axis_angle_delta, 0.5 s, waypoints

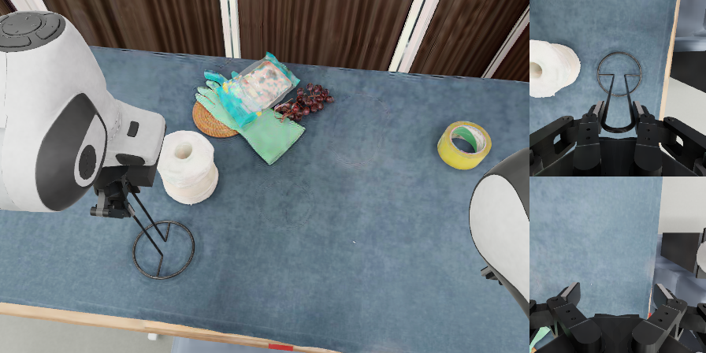R 334 -252 308, 1 0 -100, -100 1 -1, 85. L 368 262 258, -1 0 -100, -100 -2 1, 32. Camera 103 22 844, 48 5 -87, 10 -99 0

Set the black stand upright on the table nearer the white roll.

left position: 0.2 0.2 -0.9; rotation: -0.01 -0.32 -0.95 0.7; gripper: 0.0
